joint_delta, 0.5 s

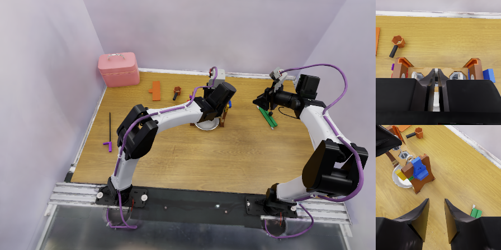R joints -9 85 64 -17 -52 -31, 396 -241 205, 61 71 -37, 76 -65 0, 29. L joints -52 116 93 -9 -49 -25, 427 -41 179, 94 3 -35, 3 -100 -1, 4. Camera -171 36 843, 54 2 -84, 6 -100 2

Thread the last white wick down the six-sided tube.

R500500500500500500501 L500512456564503506496
